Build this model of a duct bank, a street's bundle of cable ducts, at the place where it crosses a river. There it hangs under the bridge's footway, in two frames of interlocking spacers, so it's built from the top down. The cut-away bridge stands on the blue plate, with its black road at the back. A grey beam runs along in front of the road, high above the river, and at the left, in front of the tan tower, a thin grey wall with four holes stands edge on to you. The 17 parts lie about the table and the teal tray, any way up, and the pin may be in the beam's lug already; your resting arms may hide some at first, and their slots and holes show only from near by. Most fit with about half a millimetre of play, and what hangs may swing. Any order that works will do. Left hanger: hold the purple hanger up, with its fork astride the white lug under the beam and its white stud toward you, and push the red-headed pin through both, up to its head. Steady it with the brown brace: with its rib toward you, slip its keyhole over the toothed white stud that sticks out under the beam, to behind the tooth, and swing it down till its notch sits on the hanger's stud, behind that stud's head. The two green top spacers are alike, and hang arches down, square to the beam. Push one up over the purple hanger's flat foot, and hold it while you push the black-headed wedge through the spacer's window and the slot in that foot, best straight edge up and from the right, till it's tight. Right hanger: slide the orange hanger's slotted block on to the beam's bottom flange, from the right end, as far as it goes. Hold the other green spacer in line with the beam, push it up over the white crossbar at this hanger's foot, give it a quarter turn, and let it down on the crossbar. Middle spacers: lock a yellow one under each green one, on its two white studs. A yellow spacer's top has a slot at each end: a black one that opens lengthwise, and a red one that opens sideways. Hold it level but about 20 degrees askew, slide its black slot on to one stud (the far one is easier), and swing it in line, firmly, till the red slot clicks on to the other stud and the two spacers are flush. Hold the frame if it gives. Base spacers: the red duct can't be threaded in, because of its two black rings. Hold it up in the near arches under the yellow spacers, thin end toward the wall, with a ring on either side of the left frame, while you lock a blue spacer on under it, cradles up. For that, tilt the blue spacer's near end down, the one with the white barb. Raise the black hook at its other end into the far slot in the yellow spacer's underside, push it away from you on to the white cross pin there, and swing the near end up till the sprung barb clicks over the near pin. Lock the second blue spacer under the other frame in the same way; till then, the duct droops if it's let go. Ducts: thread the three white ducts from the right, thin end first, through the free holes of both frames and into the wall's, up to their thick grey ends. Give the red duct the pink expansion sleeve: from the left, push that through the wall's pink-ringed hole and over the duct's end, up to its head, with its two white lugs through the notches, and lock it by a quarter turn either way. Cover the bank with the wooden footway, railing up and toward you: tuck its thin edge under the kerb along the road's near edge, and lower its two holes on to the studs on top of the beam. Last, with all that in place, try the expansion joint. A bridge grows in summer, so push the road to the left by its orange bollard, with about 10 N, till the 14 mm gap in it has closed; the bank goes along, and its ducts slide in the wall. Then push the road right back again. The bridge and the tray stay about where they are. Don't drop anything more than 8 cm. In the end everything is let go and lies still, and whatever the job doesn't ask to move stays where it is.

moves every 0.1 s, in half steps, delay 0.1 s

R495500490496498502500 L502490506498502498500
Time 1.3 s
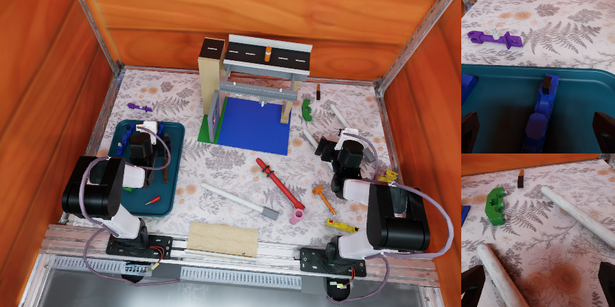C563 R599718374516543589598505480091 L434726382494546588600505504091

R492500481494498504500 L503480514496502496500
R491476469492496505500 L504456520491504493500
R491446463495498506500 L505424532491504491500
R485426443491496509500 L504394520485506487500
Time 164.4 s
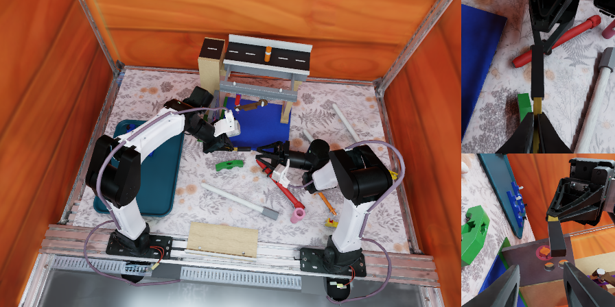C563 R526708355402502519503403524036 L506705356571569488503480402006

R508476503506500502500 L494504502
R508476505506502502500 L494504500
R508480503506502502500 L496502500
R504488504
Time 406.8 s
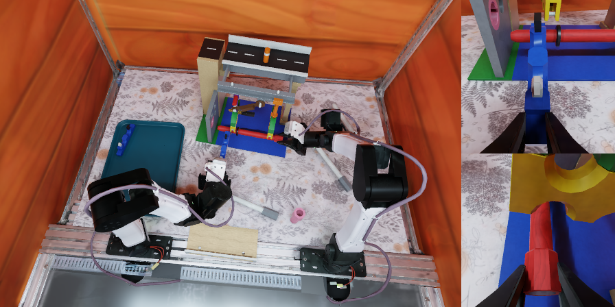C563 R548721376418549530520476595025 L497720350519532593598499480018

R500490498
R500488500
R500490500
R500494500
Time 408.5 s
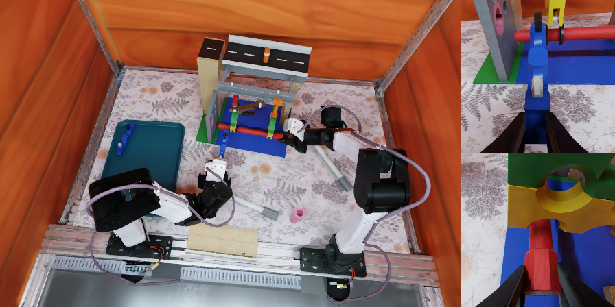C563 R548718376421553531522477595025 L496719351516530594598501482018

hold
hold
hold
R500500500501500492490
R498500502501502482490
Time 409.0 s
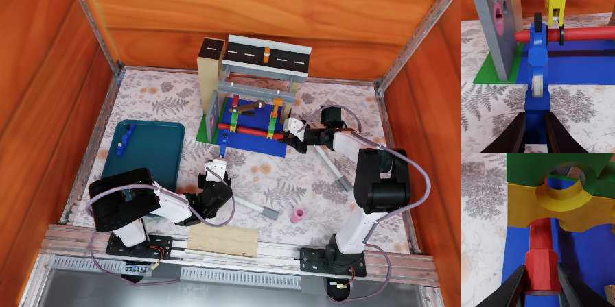C563 R548718376421553531523478595025 L496719351516530594598501482018

R498500502501500484490
R500496502503500488490
R504496500504500494490
R506498500
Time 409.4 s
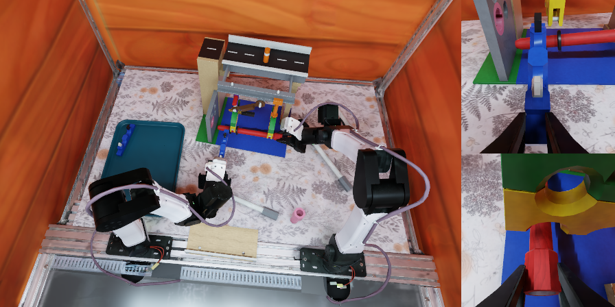C563 R548718376425558531522478595025 L496719351516530594598501482018

R502496500
R502496500
R502496500
hold
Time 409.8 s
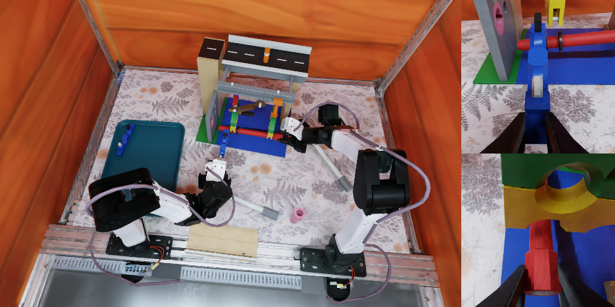C563 R548718376425559531522478595025 L496719351516530594598501482018

hold
hold
hold
R500508498501498508490
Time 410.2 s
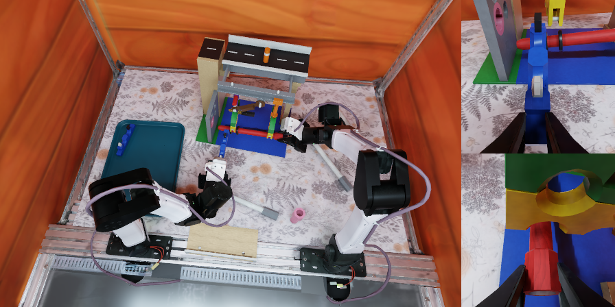C563 R548718377426559532521476595025 L496719351516530594598501482018

R502514496501496514490
R500518496501494518490
R498516494504492522490
R498518496504492522490
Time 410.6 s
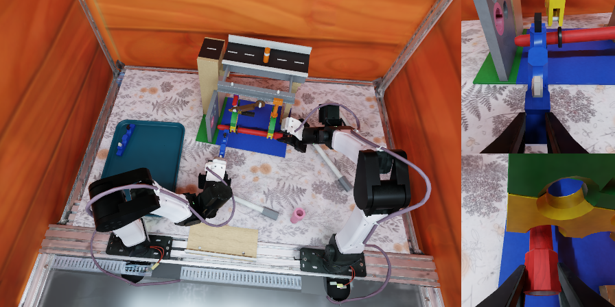C563 R548717377423556532521474594025 L496719351516530594598501482018

R498514496501494518490
R498512496499494512490
R500518494495496508490
R500522494495496508490
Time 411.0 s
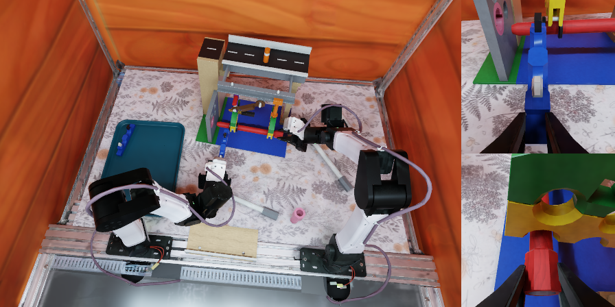C563 R548715377420551533520472594025 L496719351516530594598501482018

R500522494493498509490
R500522494493498507490
R502524496493498507490
R502522496493498507490
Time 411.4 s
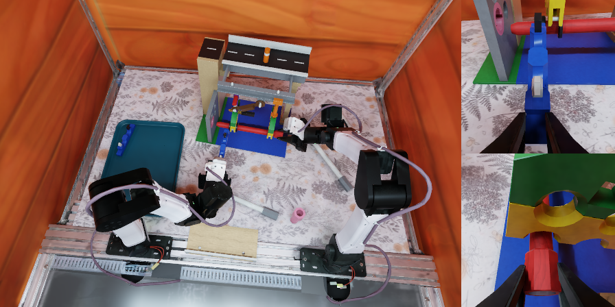C563 R547715377420551532520472594025 L496719351516530594598501482018

R502524496493498507490
R500518496494498504490
R498508498
R498502498
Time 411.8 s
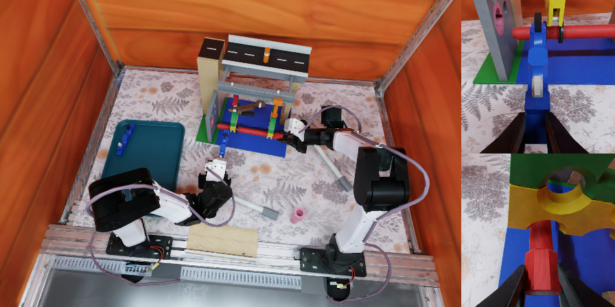C563 R548717377419550530520475595025 L496719351516530594598501482018

hold
hold
R500504498
R502504498
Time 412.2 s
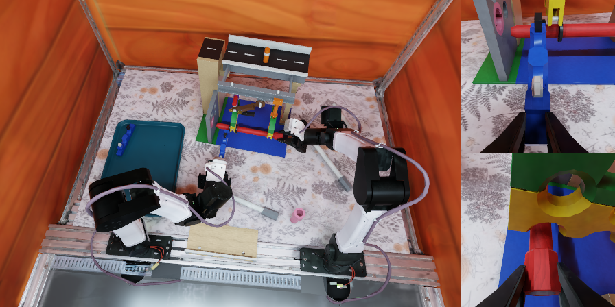C563 R547717377418549530520475595025 L496719350517530594598501482018

R502504498
R500504498
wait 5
R500498500
R500494500
R502488500
R502482500
R502480500
R502476500
R502468500502502502490
R502466502
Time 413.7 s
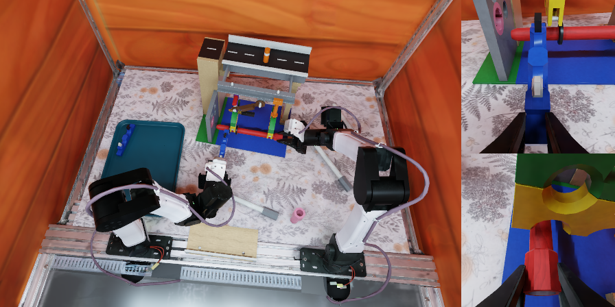C563 R547718376418549529520476595025 L496719350517530594598501482018

R502462504
R502460502
R500460502
R500460502
R500460502
R500460502
R500460502
R500462504
R500472506
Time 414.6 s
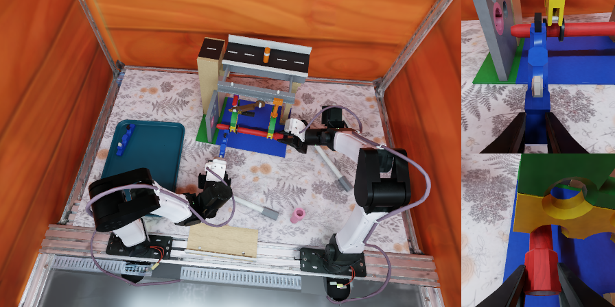C563 R548716376418549530520476595025 L496719350517530594598501482018

R500484506
R500492506
R500496502
R500498502
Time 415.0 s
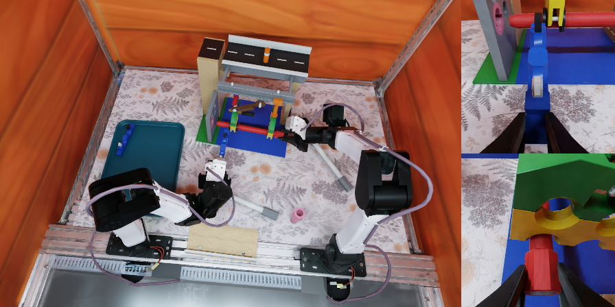C563 R548713376418549530520475595025 L496719350517530594598501482018

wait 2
L504504500494502500490
L510508497488504501490
L520520498478504502490
L526528500472502504490
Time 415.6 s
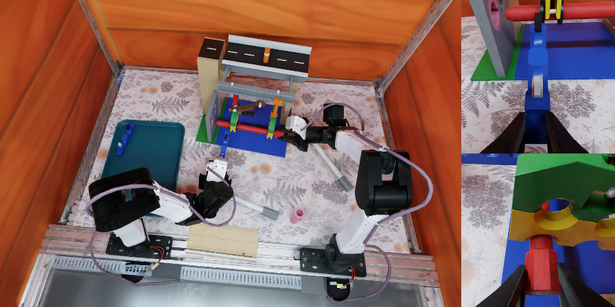C563 R548713376418548530521475595025 L497721350517533593598503481018

L525528506470500502490
L519532511470498504490
L512528527478498504490
L513518541488500501490
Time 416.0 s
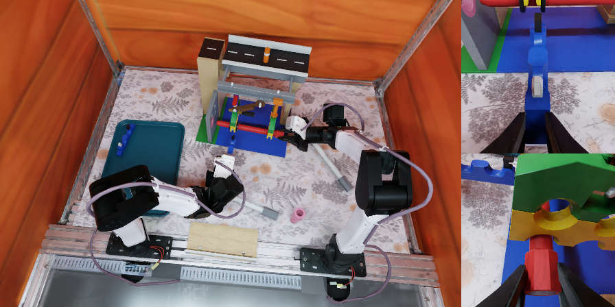C563 R548713376418548530521475595025 L503723351518544588598500479018

L511508555
L513500561
L519490567506502498490
L526484568508504495490
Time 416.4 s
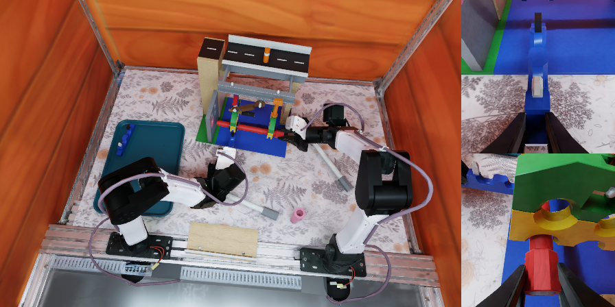C563 R548713376418548530521475595025 L503726359516550585598501481018

L526482568511504493490
L523480564513504493490
L520480549513504493490
L513484539518502495490
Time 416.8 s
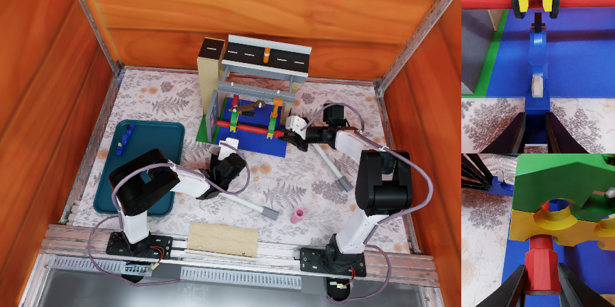C563 R548713376418548530521475595025 L505728368516549586598502481018

L507486534522500494490
L501486532522498494490
L499482532524496494490
L498480530525496492490
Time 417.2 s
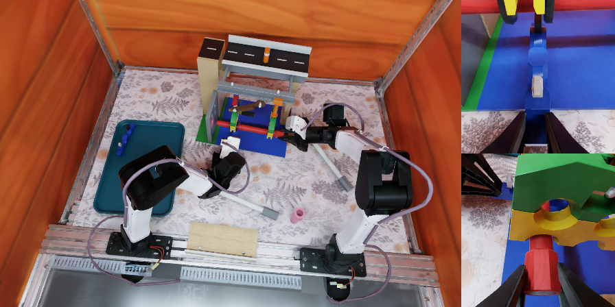C563 R548713376418548530521475595025 L506729371517544588598502480018

L496482530527496492490
L492480525524494494490
L490476523524494494490
L490474521521492492490
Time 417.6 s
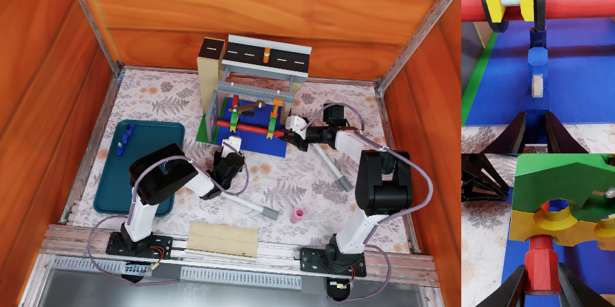C563 R548713376418548530521475595025 L508729374520537591598501478018

L488478519518492495490
L483482515514492497490
L483480511512492497490
L483484511510492497490
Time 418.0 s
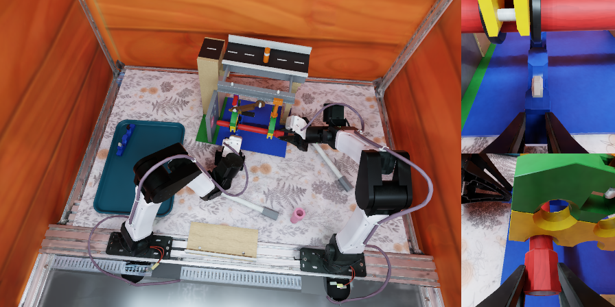C563 R548713376418548531521475595025 L509728375521532592598500478018

L483488509508492499490
L481490508508492499490
L483492507506494500490
L486496503504496500490
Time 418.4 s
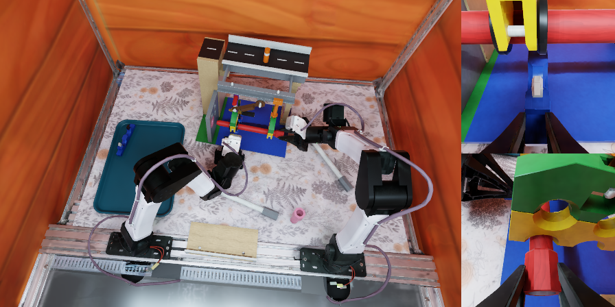C563 R548713376418548531521475595025 L508727376519529594598500480018

L494500500
hold
hold
hold
